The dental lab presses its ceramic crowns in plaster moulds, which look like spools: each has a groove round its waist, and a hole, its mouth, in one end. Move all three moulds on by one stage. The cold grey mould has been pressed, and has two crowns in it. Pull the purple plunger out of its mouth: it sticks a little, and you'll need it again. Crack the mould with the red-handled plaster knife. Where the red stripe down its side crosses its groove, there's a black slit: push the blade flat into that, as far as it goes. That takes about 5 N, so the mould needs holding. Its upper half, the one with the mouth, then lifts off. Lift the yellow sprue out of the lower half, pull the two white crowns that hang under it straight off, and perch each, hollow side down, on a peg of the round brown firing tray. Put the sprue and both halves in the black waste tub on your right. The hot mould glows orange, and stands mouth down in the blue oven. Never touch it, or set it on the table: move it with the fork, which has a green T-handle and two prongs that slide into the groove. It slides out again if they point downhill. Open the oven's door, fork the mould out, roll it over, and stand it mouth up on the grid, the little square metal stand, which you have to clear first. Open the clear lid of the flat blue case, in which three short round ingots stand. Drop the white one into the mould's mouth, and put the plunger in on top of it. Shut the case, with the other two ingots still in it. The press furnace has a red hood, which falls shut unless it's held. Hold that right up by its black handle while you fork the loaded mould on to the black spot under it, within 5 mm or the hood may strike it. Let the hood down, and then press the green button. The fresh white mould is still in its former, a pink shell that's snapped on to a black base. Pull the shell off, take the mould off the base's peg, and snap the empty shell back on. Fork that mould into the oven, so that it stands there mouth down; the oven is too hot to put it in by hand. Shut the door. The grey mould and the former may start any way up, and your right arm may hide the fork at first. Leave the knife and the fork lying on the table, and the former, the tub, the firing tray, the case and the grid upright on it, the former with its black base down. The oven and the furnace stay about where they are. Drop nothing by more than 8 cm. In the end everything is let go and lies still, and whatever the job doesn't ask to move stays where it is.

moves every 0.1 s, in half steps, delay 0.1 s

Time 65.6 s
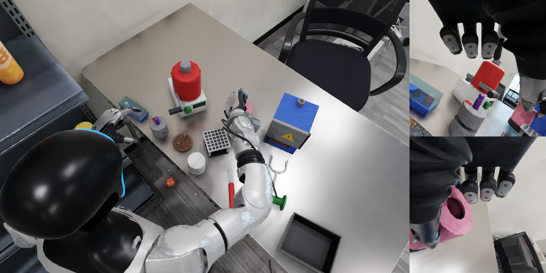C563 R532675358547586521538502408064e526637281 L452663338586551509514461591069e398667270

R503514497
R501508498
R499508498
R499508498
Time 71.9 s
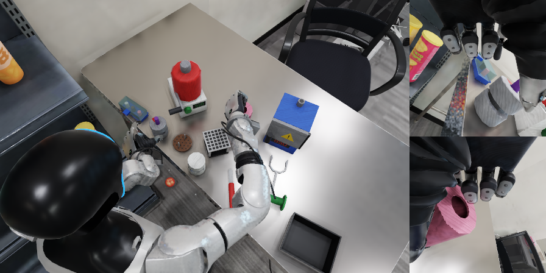C563 R532677358547586521538501407082e526638281 L459682342553547571420499560069e430673284

L509522522500492500500
L507522523502492499500
L503514518502494501500e520500490
L500510515e521500487
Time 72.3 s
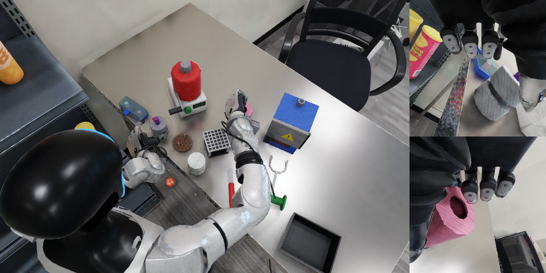C563 R532676358547586521538502407082e526638281 L461686345551547572419501558069e432672285

L500504515
L497506518
L503506516
L505504515
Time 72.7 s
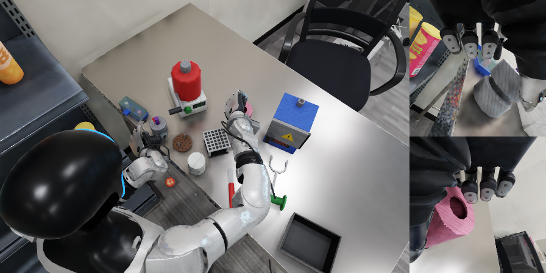C563 R532676358547586521538502407082e526638281 L462687347550547572418500557069e435672284

L507506515e515496500
L505502511e513498496
L500498506
L495496506
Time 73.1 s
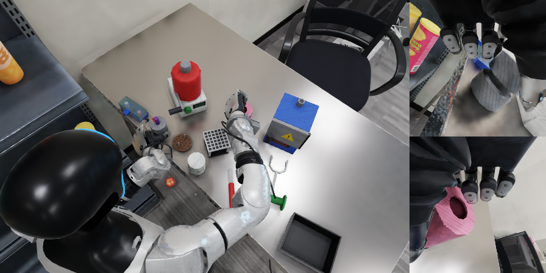C563 R532676358547586521538502407082e526638281 L463688349550548572418500557069e436671284

L497496505
L499496502
L499496502
L499496502
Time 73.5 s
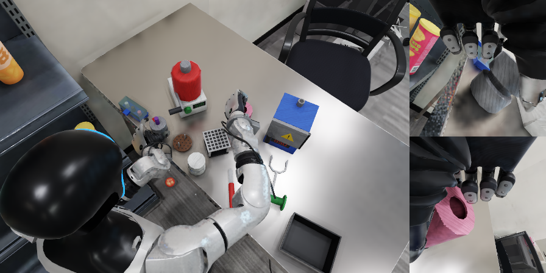C563 R532676358547586521538502407082e526638281 L462688349550547573418499557069e436671284

hold
L500498500500500500467
L500498500500500500467
L500498500500500500485
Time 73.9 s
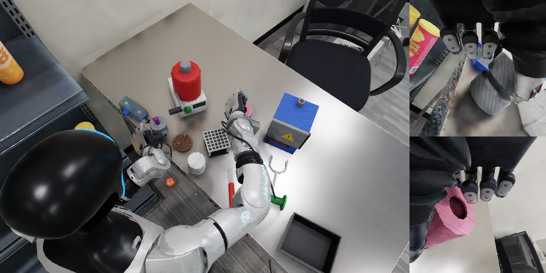C563 R532676358547586521538502407082e526638281 L462688349549547573418499557049e436671284

L500498500500500500492
L500498500500500500492
L500498500502500499492
hold
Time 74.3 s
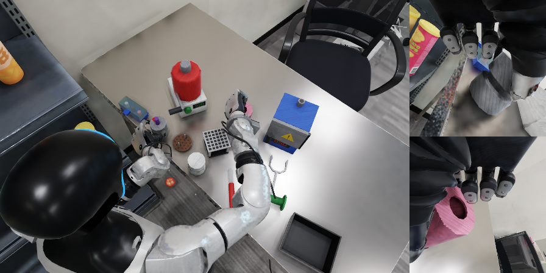C563 R532676358547586521538502407082e526638281 L462688349549548573418499557049e436671284

hold
hold
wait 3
R500480500 L500488500
R500462500 L500476500
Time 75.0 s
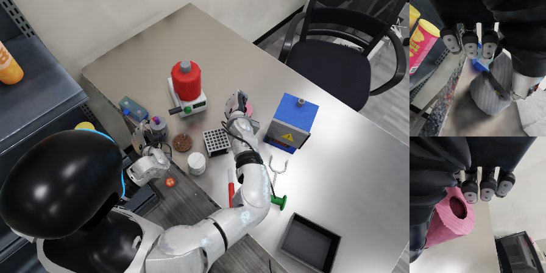C563 R532676358548585521538501407082e527637280 L462687349550547573417499556049e436671284

R496446487504502513500 L505458488498512501490
R489444472508506525500 L512446478500526500490
R488450460514510538500 L521444466499540498490
R483460457515512543500 L526454456496548499490
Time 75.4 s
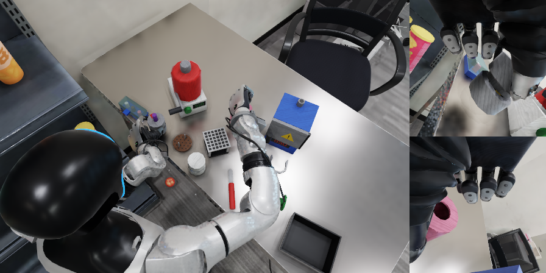C563 R533667354542588522533508406082e531635275 L463679347557546568424498565049e433671286

R485466457518514547500 L531462459496550499490
R485466457518514547500 L534470462494552500490
R487476456520514546500 L542480473494552502490
R488482455520516546500 L547484482496550499490
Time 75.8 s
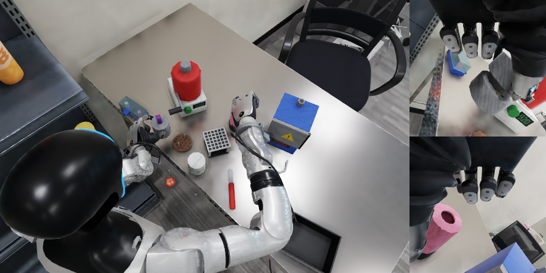C563 R532663345521594527520523405082e535636265 L468672341574547548446498584049e427671290

R489486457520516546500 L549492489496550499490
R491486457522516545500 L550496493496550499490
R493488456522516544500 L553496494498548499490
R495488456522516544500 L553496496495548497490
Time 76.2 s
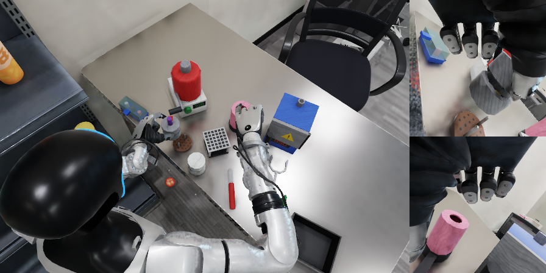C563 R531663336499594535503535406082e536638255 L476671340584548525473498596049e421666298

R495486458522516544500 L550498499496548499490
R497488455520516544500 L547496502496546499490
R497490455519516542500 L549496502496546499490
R495492456520516544500 L549494504495546497490
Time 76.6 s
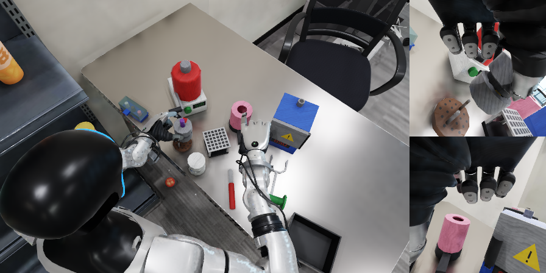C563 R531663328481587545484542411082e534640244 L485671339587549498502499600049e416660304

R494492454522516544500 L546492507497544497490
R496494453520516544500 L545488509499544496490
R495494451519516542500 L545484511501544496490
R495494451519516542500 L543482516501544498490
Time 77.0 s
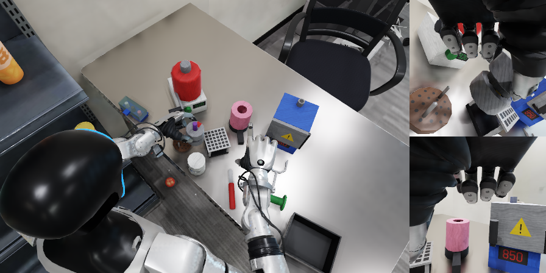C563 R531663320466575557463545418082e531643234 L494671338583549472531502595049e417654309

R493496450519514542500 L543482516501542498490
R494496452519514542500 L543480518501542498490
R492498454517514541500 L543480516501542496490
R493498458513512536500 L537478520501538496490
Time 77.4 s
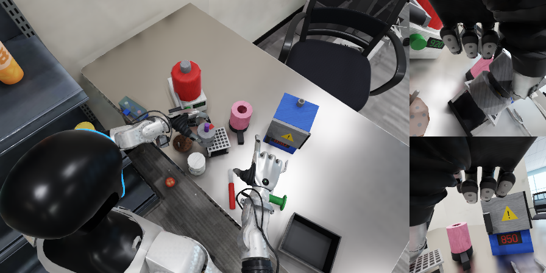C563 R531663312456559568445542428082e525645226 L502671338571550449557503582049e421650312

R494500468510508526500 L527480519501526496490
R494500481505504515500 L521480521500520494490
R495502489502500508500 L519482519500516494490
R495504491 L519482519500514494490
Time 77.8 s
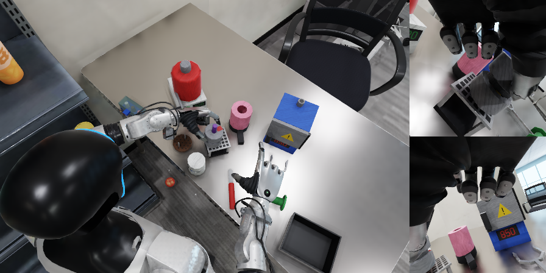C563 R531662309453551572439540432082e522646222 L507672338560549437571503571048e428648313

R495506491 L517482520500512494490
R499510490 L510480520498508494490
R499510490 L504484520498502494490
R498506492 L501488518500496494490
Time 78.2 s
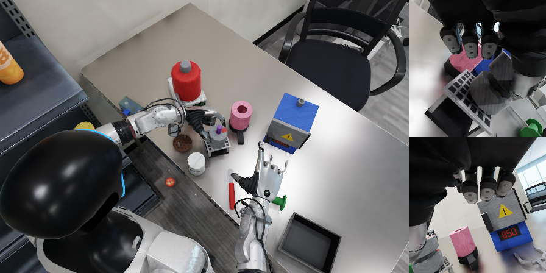C563 R530663308452551572439539431082e522646222 L509673338555550433576504565048e434647313

R499504496 L503486516500496494490
L503484516500496492490
L500482515498494494490
L502480514498494492490
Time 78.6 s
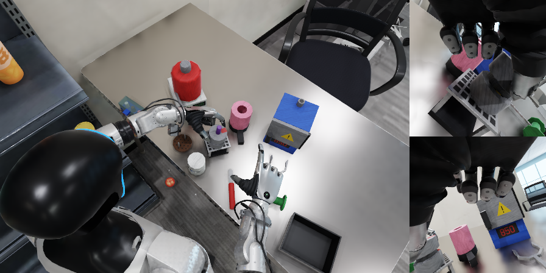C563 R530663308452551572439539431082e521645222 L509674338554550433577503564048e434647313

L502480514498494494490
L502480514498496492490
L502482512498496494490
L502484508498498494490
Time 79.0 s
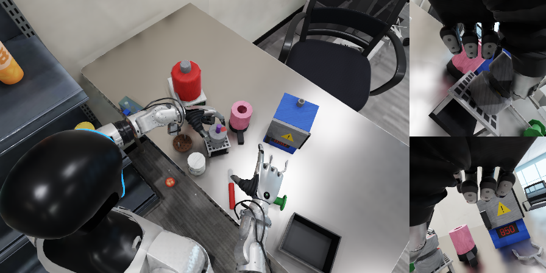C563 R530663308452551572438539431082e521645222 L509673340556549434575502566048e434647313

L503488503
L502492501
L501496502
hold
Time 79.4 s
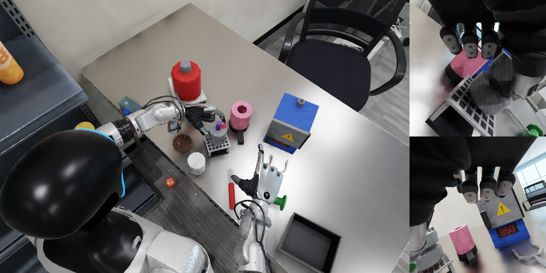C563 R530663308452551572438539431082e521645222 L509671340557548434575501566048e435647313

hold
hold
hold
L500506500
L500512500
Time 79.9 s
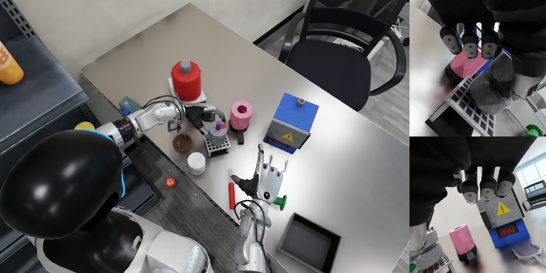C563 R530663308452551572438539431082e521645222 L509671340557548434575501566048e435647313

L499516502499500498490
L497520503
L497516503
L496512501
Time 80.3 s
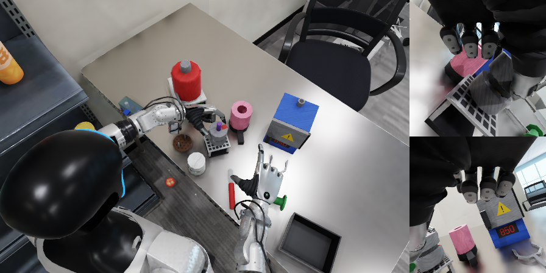C563 R530663308452551572438539431082e521645222 L509673340558547433575500566048e436647313

L496510501
L496510499
L496510499
L498508499
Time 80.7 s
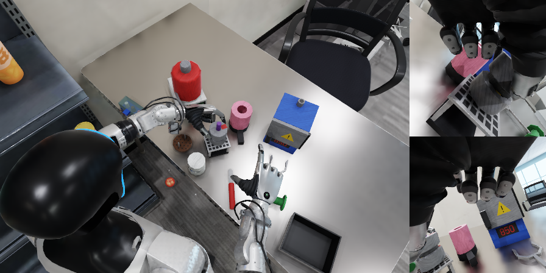C563 R530663308452551572438539431082e521645222 L509673340558547433575500566048e437647313

L498506499
L498506499
L499504498
hold
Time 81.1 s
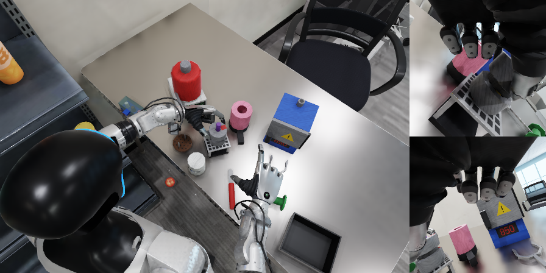C563 R530663308452551572438539431082e521645222 L509674340558547433575501566048e436648313

hold
hold
L500502500499500498530
L500502500499500498530
L500502500500500500519
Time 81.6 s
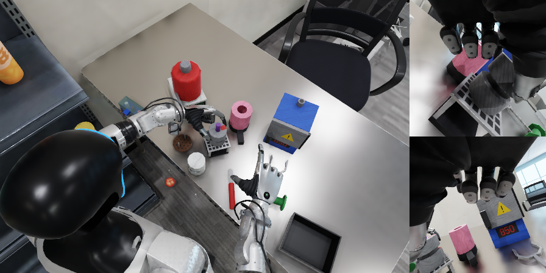C563 R530663308452551572438539431082e521645222 L509674340558547433576500565070e436648312

L499502502
L498502501
hold
hold
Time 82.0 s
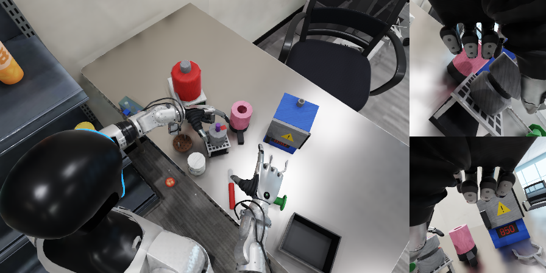C563 R530663308452551572438539431082e521645222 L509674340558547434575500566072e436648312

hold
hold
L497498503500494500500
L494494506500488500500
L492492507500480500500
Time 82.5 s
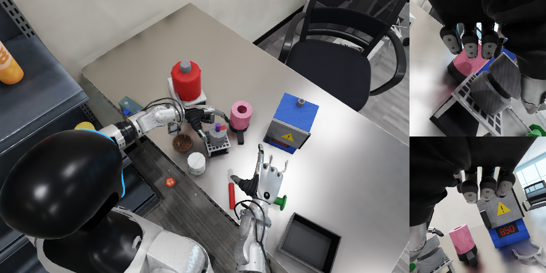C563 R530663308452551572438539431082e521645222 L508674341560547435573501568072e434648313

L495490504499476498500
L498490499499474498500
L499490498499474498500
L499490496499466498500
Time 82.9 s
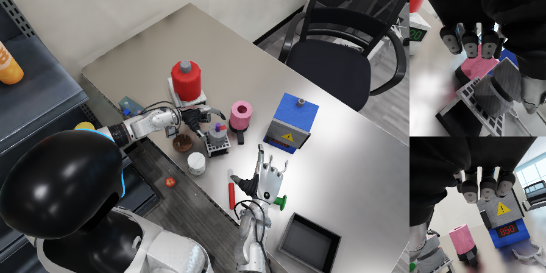C563 R530663308452551572438539431082e521645222 L507673341568547445563501578072e429650312

L497492497499458498500
L496492495499454498500
L496492495501452498500
L497492497502452499500
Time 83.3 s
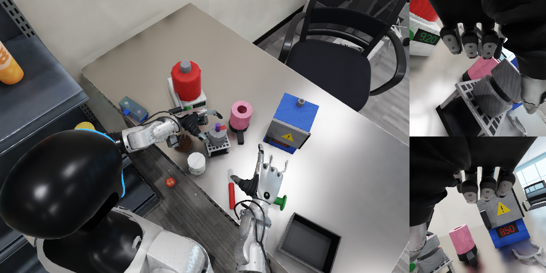C563 R530663308452551572438539431082e521645222 L506673340580547463541501591072e427654310

L497494497502452499500
L495494497502452499500
L493498498502450499500
L497498497502452499500
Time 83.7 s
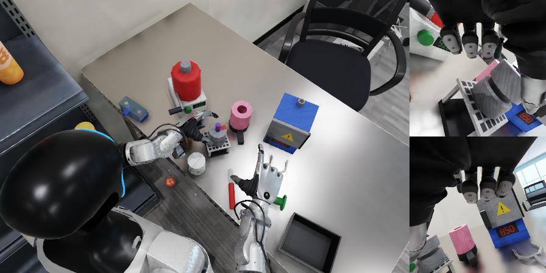C563 R530663308452551572438539431082e521645222 L506673339588547487515501599072e432658306

L498498499502452501500
L501500502502454501500
L502506506503454503500
L498510507504466505500
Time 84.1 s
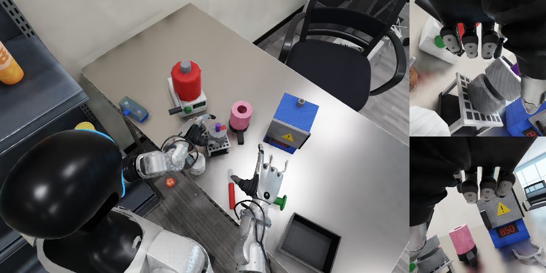C563 R530663308452551572438539431083e521645222 L507672337589546510488502599072e441661300

L498510507504478505500
L504508505503488503500
L506506500502494501500
L504502499
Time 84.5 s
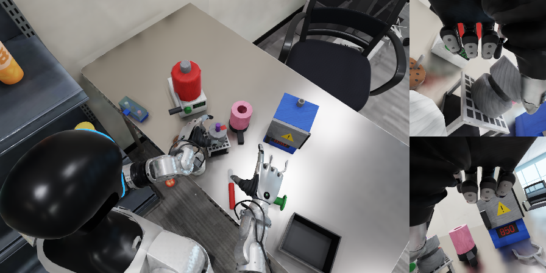C563 R530663308452551572438539431083e521645222 L507674338586548518478502598072e446661297

L502494499
L503496497
L503496497
L503496497
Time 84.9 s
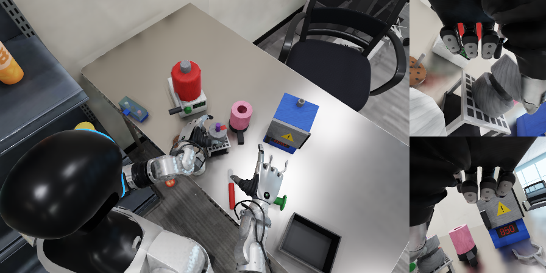C563 R530663308452551572438539431083e521645222 L507674338586547519478501597072e446661296

L503498497
L503500497
hold
hold
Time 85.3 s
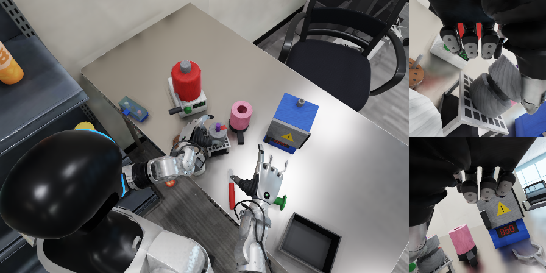C563 R530663308452551572438539431083e521645222 L508673338586547520478500598072e446661296

hold
hold
L500500500500500500464
L500500500500500500464
L500500500500500500483
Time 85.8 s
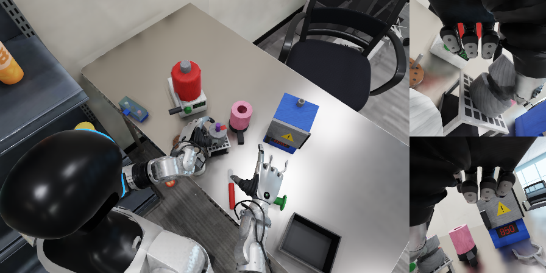C563 R530663308452551572438539431083e521645222 L508674338586547519478500598048e446661296

L498500501500498500492
L498500501500498500492
L498500501500500500492
hold
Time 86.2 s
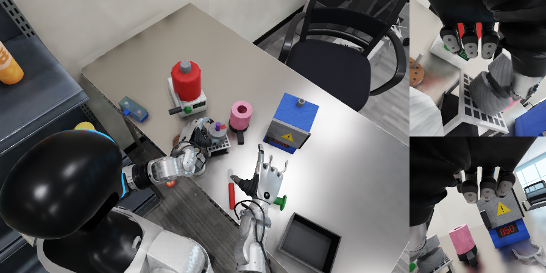C563 R530663308452551572438539431083e521645222 L508674338586547520478499598048e446661296

hold
hold
hold
L500494500500504500490
L500488500500510500490
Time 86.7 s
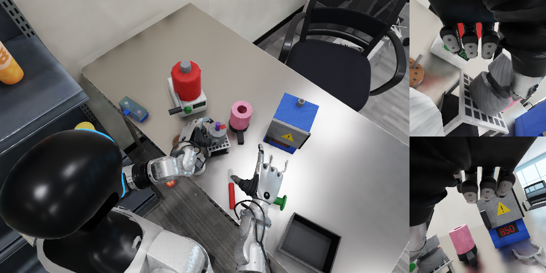C563 R530663308452551572438539431083e521645222 L507674338586547519478500598049e445661297

L501488502500522500490
L504490501500530500490
L510488497501538498490
L513488494499540496490
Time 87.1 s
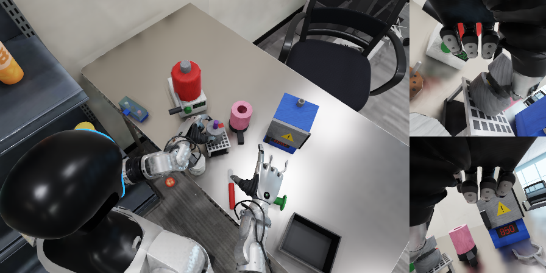C563 R530663308452551572438539431083e521645222 L506673340587549508491499600049e440660301

L514488491498544494490
L513488494498546494490
R490496514494500502494 L515488493498548494490
R480492529488498502494 L513488496498548494490
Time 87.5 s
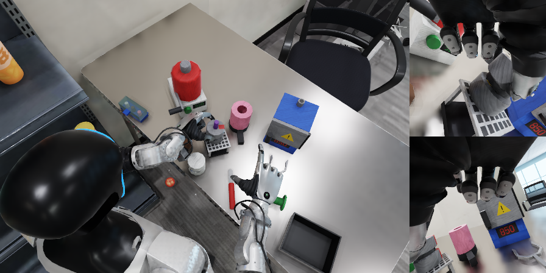C563 R530663308452551572438538431082e522646224 L506673340586549486516500599049e433657307

R465486549478496505485 L512488498498544494490
R457484559473496506488 L511488503499542496490
R467492544476498505495 L507488504499528496490
R469496541475498506485 L506488505499526496490
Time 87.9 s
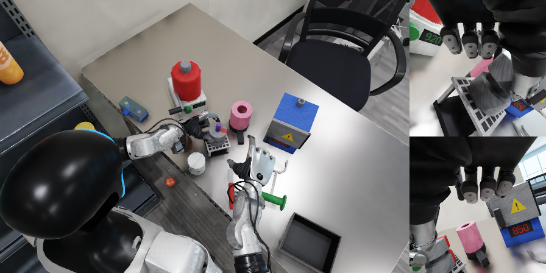C563 R524659318449557564439529426066e527648234 L508673339580548465540501592049e429654310

R464496547471498507485 L504488507499528496490
R462488553473496506493 L503488510501528496490
R465498549470498505486 L503488510501528496490
R469504543470498505485 L503488510501526496490
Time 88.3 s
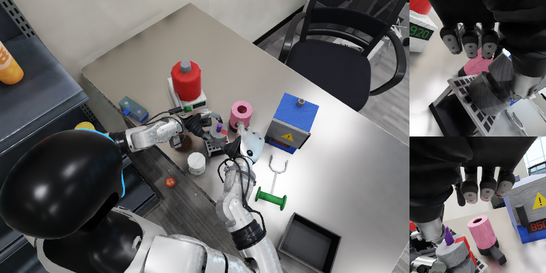C563 R516656328444562554442516421044e531647250 L509673339574548452554501584049e429652312

R476502543474500504494 L503488510499524498490
R486506529478502503500 L503488510499518496490
R487506527484502501493 L502490508499516496490
R489504524486502502493 L502492508499514496490
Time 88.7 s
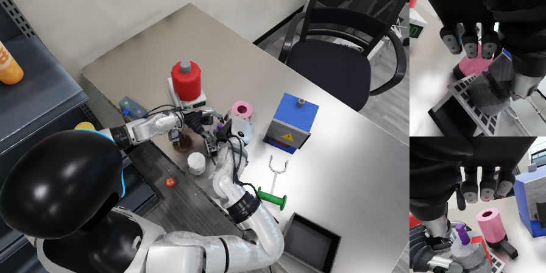C563 R512656334442568545442505418034e532644263 L509673340567548443565501576048e431650312

R491500524490500501500 L500492508499512498490
R493498519492500500500 L500494508499510498490
R493496519494500500500 L500494506499508498490
R495494516 L500494506499506498490
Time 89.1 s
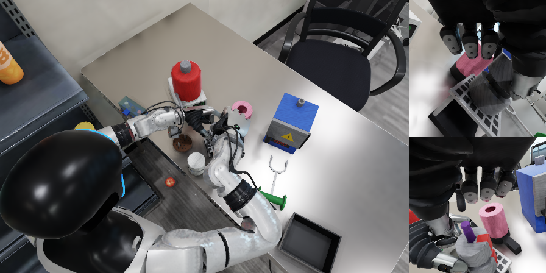C563 R510656337441570540443499418030e531643268 L509674340563547439570500572049e433649313

R499500511 L501496504499506498490
R500506508 L500500506
R502502508 L500502506498504499490
R502496508 L500500506
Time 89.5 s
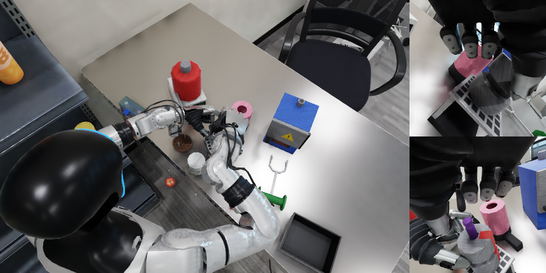C563 R509659338440570539443497418030e530643269 L509674341562547437572499569048e434649313

R504490507 L498500507
R504490507
R504490507
R504490507
